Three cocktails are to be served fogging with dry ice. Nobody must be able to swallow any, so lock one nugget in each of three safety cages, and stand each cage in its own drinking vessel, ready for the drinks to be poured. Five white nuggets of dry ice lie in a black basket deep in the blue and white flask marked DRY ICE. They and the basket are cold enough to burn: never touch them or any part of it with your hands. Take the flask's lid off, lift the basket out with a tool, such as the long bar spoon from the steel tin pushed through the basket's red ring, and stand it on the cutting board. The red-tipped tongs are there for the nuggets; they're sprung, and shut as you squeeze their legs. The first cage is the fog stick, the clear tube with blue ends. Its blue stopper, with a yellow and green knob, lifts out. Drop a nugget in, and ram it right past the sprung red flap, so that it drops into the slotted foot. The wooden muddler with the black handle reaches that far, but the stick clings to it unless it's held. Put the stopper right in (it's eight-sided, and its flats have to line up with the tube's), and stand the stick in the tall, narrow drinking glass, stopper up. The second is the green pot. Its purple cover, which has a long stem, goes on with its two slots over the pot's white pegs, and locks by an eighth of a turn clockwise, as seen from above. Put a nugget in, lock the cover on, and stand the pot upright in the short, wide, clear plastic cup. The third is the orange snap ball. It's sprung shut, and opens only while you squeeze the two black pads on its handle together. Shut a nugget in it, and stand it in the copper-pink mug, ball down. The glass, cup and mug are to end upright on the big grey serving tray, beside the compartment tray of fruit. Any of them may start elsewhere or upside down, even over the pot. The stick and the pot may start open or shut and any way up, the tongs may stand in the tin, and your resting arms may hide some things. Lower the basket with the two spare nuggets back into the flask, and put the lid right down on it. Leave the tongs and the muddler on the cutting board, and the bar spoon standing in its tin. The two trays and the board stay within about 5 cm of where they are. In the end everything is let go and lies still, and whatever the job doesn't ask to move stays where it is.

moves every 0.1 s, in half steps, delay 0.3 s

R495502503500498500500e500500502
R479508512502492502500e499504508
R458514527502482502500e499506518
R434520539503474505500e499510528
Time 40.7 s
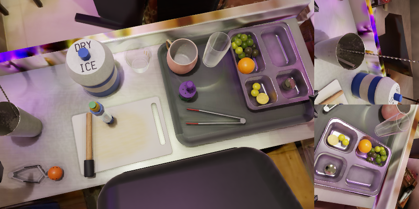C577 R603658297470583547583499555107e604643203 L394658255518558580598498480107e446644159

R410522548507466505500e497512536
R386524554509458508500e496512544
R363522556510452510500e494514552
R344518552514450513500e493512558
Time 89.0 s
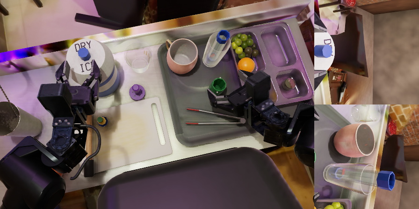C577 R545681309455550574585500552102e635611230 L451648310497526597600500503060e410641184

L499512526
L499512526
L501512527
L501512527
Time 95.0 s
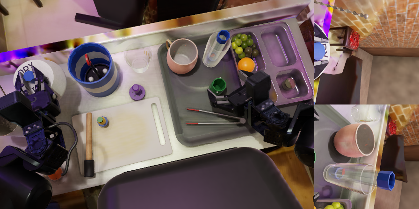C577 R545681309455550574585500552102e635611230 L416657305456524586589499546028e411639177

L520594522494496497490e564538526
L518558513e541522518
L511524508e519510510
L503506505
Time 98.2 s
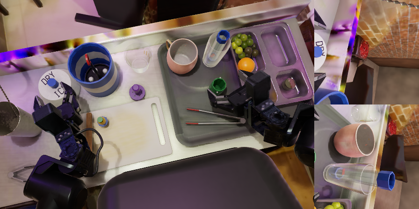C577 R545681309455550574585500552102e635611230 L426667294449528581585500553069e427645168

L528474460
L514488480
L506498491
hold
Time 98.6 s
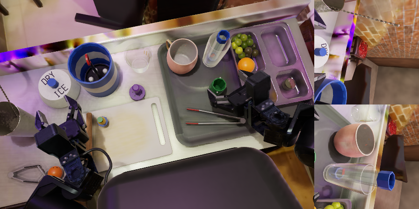C577 R545681309455550574585500552102e635611230 L433658284449528581585500553069e426640161

hold
hold
hold
R497498504500504500500e496508499
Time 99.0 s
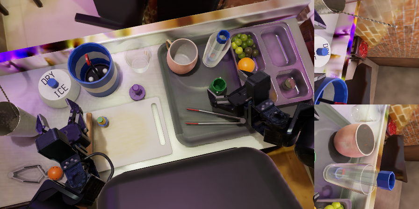C577 R545681309455550574585500552102e634612231 L433658283450529582585500552069e426639159

R483490515498510502500e487524502
R458474527495516503500e475548512
R433452534497518506500e461564523
R407430530499512508500e450572538
R392416521501504506500e442570550
R394410513503496505500e440558558
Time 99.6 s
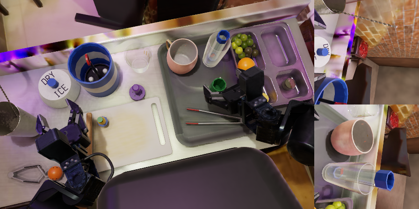C577 R540678313464554576591501542102e630619233 L433658282450529582585500552069e426639159

R407416505506492503500e447542555
R440438503508494501500e464524540
R471468503506496503500e485510517
R490490500
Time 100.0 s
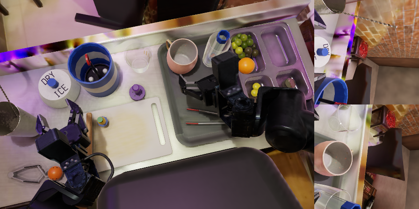C577 R521665314464555575591503542102e621630240 L433658282450529582585500553069e426639159

R496496499
R498496500
hold
hold
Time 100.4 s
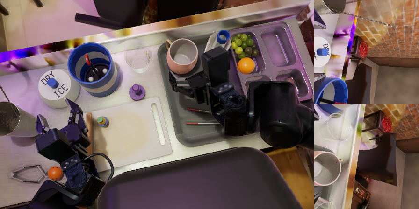C577 R518661314462553576590503543102e616633244 L433658282450529582585500552069e426639159

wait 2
R487510506e485514503
R454534520502498500500e453538510
R409562528502494500500e417562519
R374570521502488500500e394568525
R366558508504484501500e394556525
R401534498504486499500e423534518
R454514498502494498500e466514510
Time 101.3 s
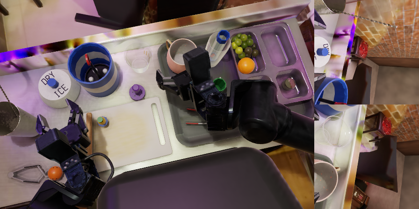C577 R503671319459551576588501547102e606640247 L433658282450529582585500552069e426639159

R487502502
hold
hold
hold
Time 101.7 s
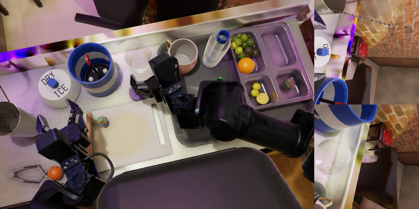C577 R491675318455550574585500552102e594646249 L433658282450529582585500552069e426639159

R494506509
R489514516
R487516518
R487516518
R486516520
R489514516
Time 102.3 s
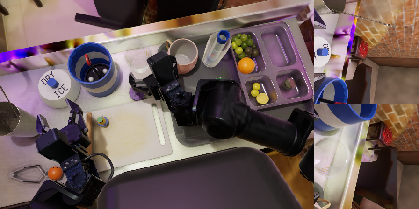C577 R489678321455550574585499552102e592647250 L433658282450529582585500552069e426639159

R489514516
R487514518
R486516520
R489512514
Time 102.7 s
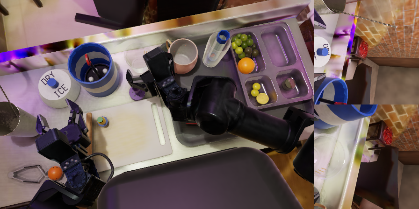C577 R487681325455550574585499552102e589647252 L433658282450529582585500552069e426639159

R489514514
R489516516
R488518520
R489514514
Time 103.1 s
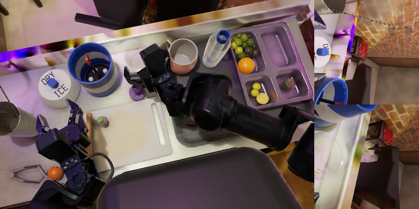C577 R485684328455550574585499552102e586648253 L433658282450529582585500552069e426639159

R489512514
R487514516
R489514516
R495506507
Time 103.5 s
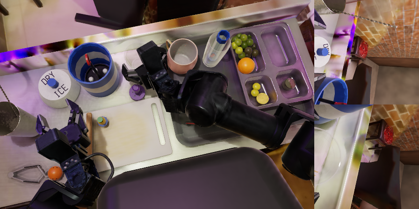C577 R483687331455550574585500552102e583648254 L433658282450529582585500552069e426639159

hold
R500500500500498502466
R500500500500498502466
R502502500500500500474
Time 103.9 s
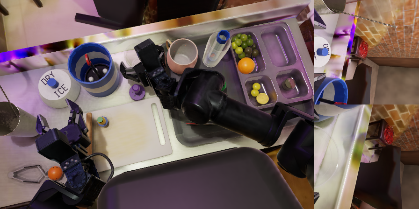C577 R481689333455550574586499552102e581648255 L433658282450529582585500552069e426639159

R502502500498500500484
R502502500498500500484
R502502500500500500484
R502496498
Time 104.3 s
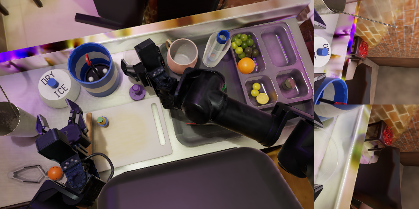C577 R481688333454550574585500553085e581648255 L433658282450529582585500553069e426639159

R502490498
R502466498
R502444500
R499442506
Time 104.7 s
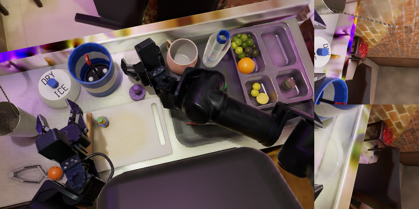C577 R481687333454550574585500553085e581648256 L433658282450529582585500552069e426639159

R501456504
R504480503
R502492502
hold
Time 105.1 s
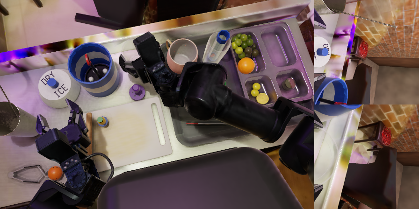C577 R481678333454550574585501553085e582647257 L433658282450529582585500552069e426639159

hold
R508500491e505502493
R524498470498504500490e518510471
R546496439498508500490e535516443
R563490414498510502490e550518418
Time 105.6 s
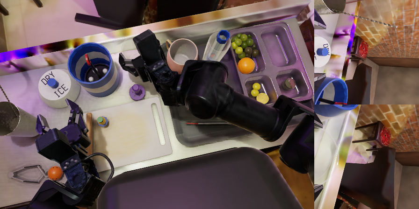C577 R481677333454549574585501553085e584647255 L433658282450529582585500552069e426639159

R575484400498512502490e557512403
R582476399498514500490e557504399
R576472408498512498490e554496406
R563472426498510500490e542492424
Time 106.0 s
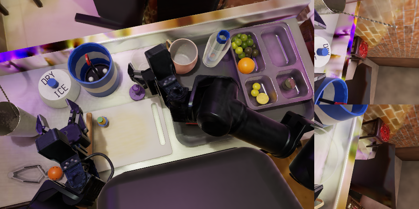C577 R492673319460549577589501546085e591649244 L433658282450529582585500552069e426639159

R541482453498506500490e530492451
R519496477e512496478
R507502493
hold
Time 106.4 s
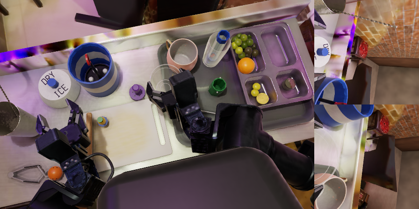C577 R504667305465549580592501540085e599649230 L433658282450529582585500553069e426639159

hold
hold
R512508502500504500490e504498489
R535530507498510502490e513494462
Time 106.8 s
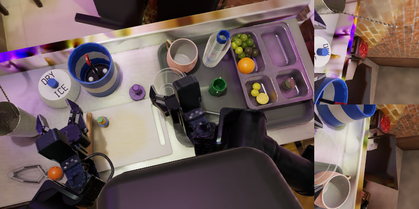C577 R505667304466550580592500539085e601648226 L433658282450529582585500553069e426639159

R564558506496514501490e523488433
R586574498496516497490e530478416
R588574488497512495490e529474420
R562556483497508495490e523478443
R531530487e511488474
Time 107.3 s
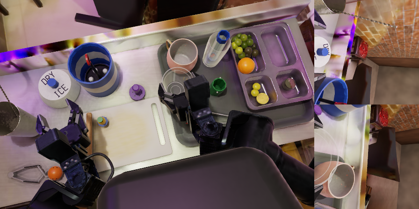C577 R516674307472548583595501531085e603646219 L433658282450529582585500552069e426639159

R507510493
hold
hold
hold
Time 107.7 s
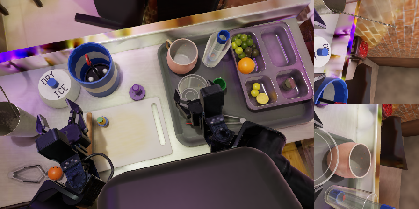C577 R523681304476550583596500528085e606644211 L433658282450529582585500552069e426639159

hold
R500512500
R500524502
R498528498
R498526498
R496528499
R498520500
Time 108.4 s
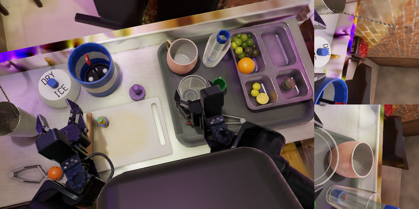C577 R524685305476550583596499528085e606644210 L433658282450529582585500552069e426639159

R496506499
R498504498498498500522
R498504498498498500522
R498502500500500500518
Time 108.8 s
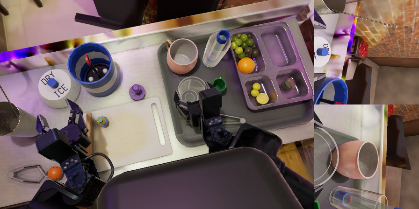C577 R524687305476550583596500528085e605644210 L433658282450529582585500552069e426639159

R500502500500500500505
hold
hold
hold
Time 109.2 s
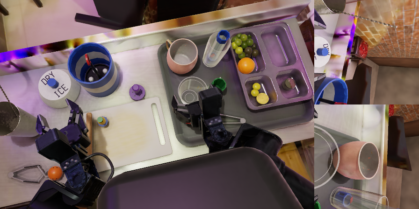C577 R524688305475550583596500529106e606644210 L433658282450529582585500553069e426639159

R498480500
R498458500
R516428491499492496500
R533416478498484489500
R541428475499484486500
R537450474499484486500
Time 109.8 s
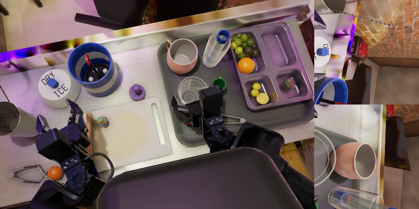C577 R524681303474552581595499531106e609642211 L433658282450529582585500553069e426639159

R521474486499492492500
R507490495
hold
hold
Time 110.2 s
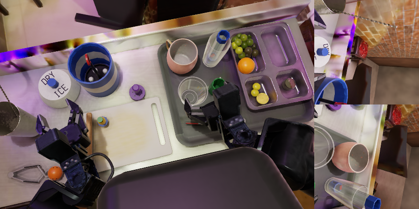C577 R531670299471555578591492540106e617635213 L433658282450529582585500553069e426639159

hold
R502502500500498500500e504496499
R506508501500494500500e512488500
R512516502500490500500e520478502
R520526504498486498500e528470503
R526532503497482495500e532464504
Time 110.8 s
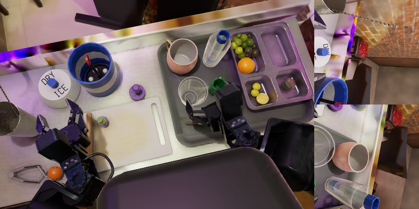C577 R531670299469555577590493542106e619633213 L433658282450529582585500553069e426639159

R530534504499476494500e537456507
R533534500499470494500e541448512
R534536492495466493500e542442516
R535534488496462491500e539438521
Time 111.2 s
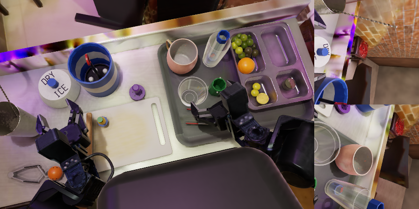C577 R534675299458556571583493555106e625626214 L433658282450529582585500553069e426639159

R534530482496458491500e536438525
R533526476494456491500e533438529
R532524469492454490500e528440534
R533520465492452490500e524442537
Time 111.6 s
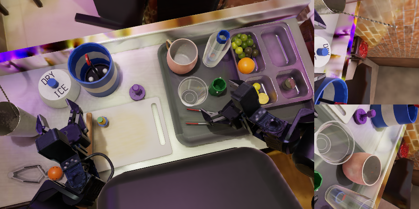C577 R539681296442560555564492576106e632615218 L433658282450529582585500553069e426639159

R531518463492454490500e518448536
R529516463492458490500e514456535
R527512466492462490500e508462532
R524508470492468490500e507470530
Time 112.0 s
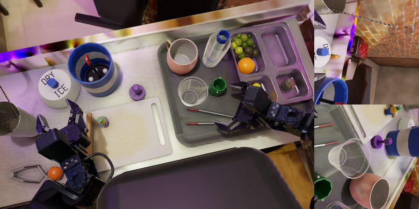C577 R544684289430565529535495594106e637605224 L433658282450529582585500553069e426639159

R518506479495476493500e504478523
R512504488496486497500e501488514
R507504495498494498500e501494506
hold
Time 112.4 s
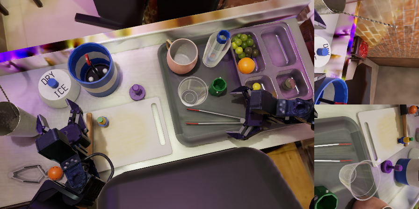C577 R547686283429570509512499599106e639599230 L433658282450529582585500553069e426639159

hold
hold
hold
R498510500500500500460
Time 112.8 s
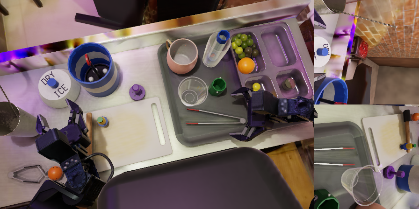C577 R548686282430571507510500600106e639597231 L433658282450529582585500553069e426639159

R494518501500500500460
R493524503500498500461
R493524507500498500480
R490526508502500500493
R490516508
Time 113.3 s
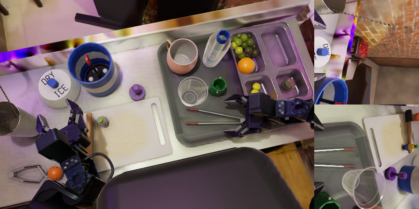C577 R547690281430571506509501600067e638599233 L433658282450529582585500553069e426639159

R493516505
R495524505
R493530503
R495518505
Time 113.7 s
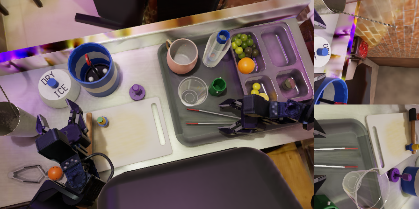C577 R546694282430571506508499600060e637605231 L433658282450529582585500553069e426639159

R495518503
R495526503
R496520501
R498506502
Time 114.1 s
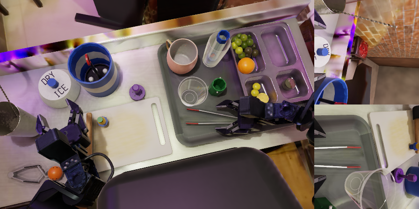C577 R545698282430571506509499600060e635610230 L433658282450529582585500553069e426639159

hold
R500502500500500500462
R500502500500500500462
R500500500500500500473
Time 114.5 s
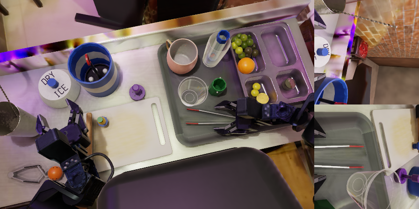C577 R545701282430571506509500600060e634613229 L433658282450529582585500553069e426639159

R500500500500500500491
R500502500498500500495
hold
hold
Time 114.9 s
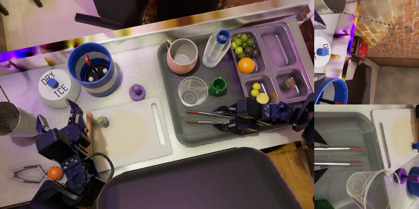C577 R545701282430571507509499600027e634613229 L433658282450529582585500552069e426639159

R500490500500500502506
R500476500
R502438500
R502408498
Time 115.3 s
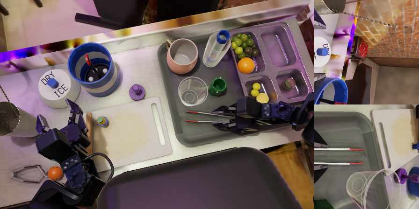C577 R545700282430571506509500600027e635610230 L433658282450529582585500553069e426639159

R504404503501498494500
R501444496499496492500
R499442496498496491500
R501426529497498481500
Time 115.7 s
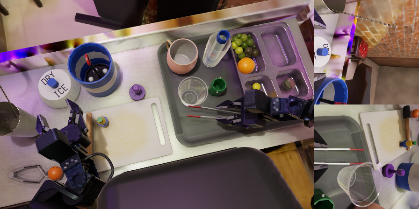C577 R545684285430571508510499599027e638600234 L433658282450529582585500553069e426639159

R498412565505500474500
R497414583508494467500
R497414591509492463500
R500414598509492461500
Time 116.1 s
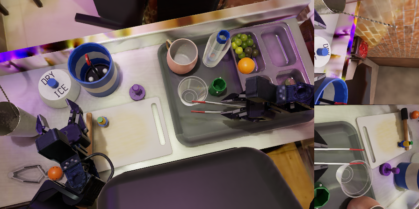C577 R546672289440580505510501600027e637589241 L433658282450529582585500553069e426639159

R500416598509494461500
R500434579508494469500
R497450558506496477500
R497476528502498488500
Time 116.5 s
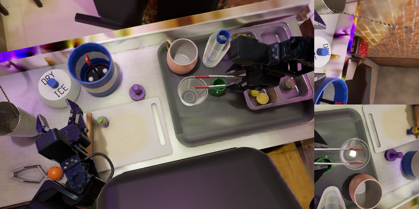C577 R547657305463593505507497600027e629569262 L433658282450529582585500553069e426639159

R495488513
hold
hold
hold
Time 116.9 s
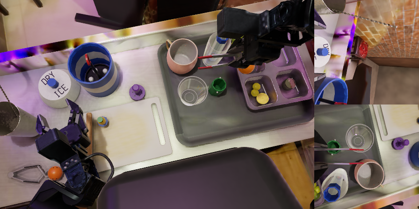C577 R547651312472596507504494600027e620558270 L433658282450529582585500553069e426639159

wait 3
R497500506500500498500e493498507
R492498521503496494500e482496519
R483500538504492491500e465496534
R464500550506490489500e448500551
R441504556506486487500e431510565
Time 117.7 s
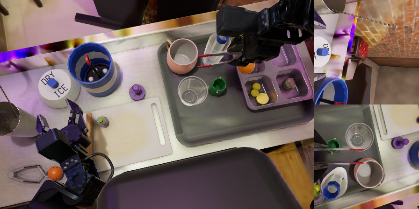C577 R546650315474596508503493600027e618558273 L433658282450529582585500553069e426639159

R411508553504482491500e415524574
R381514541501482496500e405540574
R357518524498482502500e397556570
R341522503492484509500e395570562
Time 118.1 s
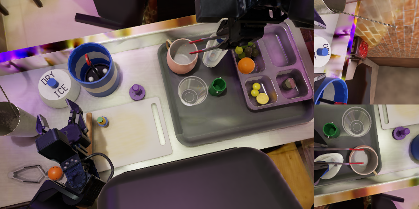C577 R535649327481597511493487599027e605560283 L433658282450529582585500553069e426639159

R334526483487486514500e397580550
R341528468485490516500e402586537
R357526459483494517500e412584524
R382520456481498517500e428574513
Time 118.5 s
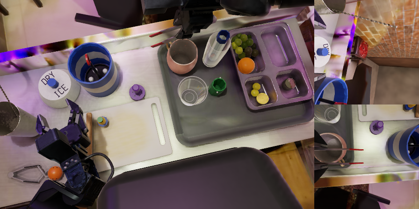C577 R505651331475597506482489598027e586570295 L433658282450529582585500553069e426639159

R416516462484500511500e446558504
R450512474488500508500e467538502
R478508486493500503500e488518500
R497504495
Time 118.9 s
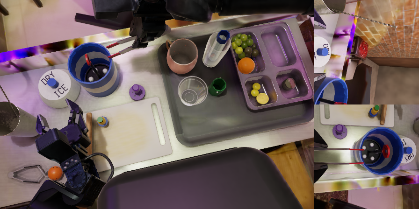C577 R481653324466594496481497598027e572583299 L433658282450529582585500553069e426639159

hold
hold
R500504498
R500504498
